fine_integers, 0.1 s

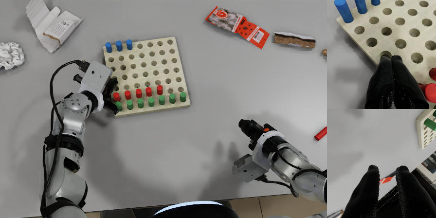R 261 -181 77, 66 25 -71, 39 70 60, 18. L 424 107 24, 64 -48 -60, -61 -79 -1, 0. Camera 7 31 963, 34 -4 -94, -11 -99 0
26083,-18089,7734,8001,23332,6406,1764,42411,10703,2397,24421,-8322,12327,0

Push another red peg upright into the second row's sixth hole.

24004,-20521,7565,9507,22565,7619,1666,41866,10857,1565,24626,-8256,11973,0
